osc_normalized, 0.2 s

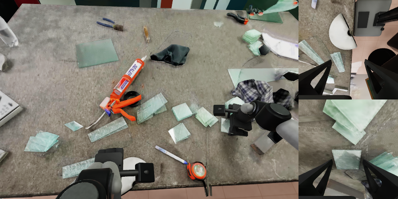R 499 -282 12, 0 0 -100, 95 -30 0, 82. L 303 190 123, -1 0 -100, -100 -2 1, 89. Camera 259 115 606, 54 -7 -84, -5 -100 5

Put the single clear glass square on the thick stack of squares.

[0.001, -0.002, 0.000, -0.007, 0.004, -0.001, 0.06, 0.000, 0.000, 0.000, 0.000, 0.000, 0.000, -0.98]
